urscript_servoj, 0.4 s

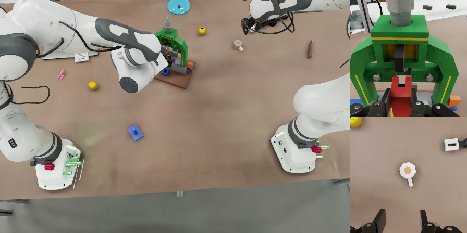R joints -20 -3 36 -138 0 143 -1, 498 -391 192, 12 0 -99, 26 -97 3, 51. L joints -56 13 -1 -132 123 146 -146, 400 30 178, 78 -37 -50, -43 -90 0, 29. Camera -315 14 1057, 41 -2 -91, -6 -100 -1
servoj([-0.3467, -0.0508, 0.6211, -2.4099, 0.0038, 2.4901, -0.0137]) # right
rq_move(109) # right
servoj([-0.9860, 0.2271, -0.0223, -2.3038, 2.1552, 2.5443, -2.5545]) # left
rq_move(172) # left

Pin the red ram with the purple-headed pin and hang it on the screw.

rq_move(111) # right
servoj([-0.9786, 0.2367, -0.0178, -2.2797, 2.1548, 2.5586, -2.5419]) # left
rq_move(255) # left
